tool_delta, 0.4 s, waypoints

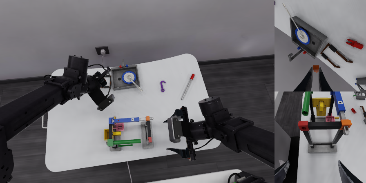R 108 631 87, -77 64 -4, -6 -1 100, 88. L -137 640 295, 31 84 45, -76 50 -42, 9. Camera 743, 0 93 37, 100 0 0

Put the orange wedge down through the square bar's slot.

R501499500500500500501 L567438449515536436491
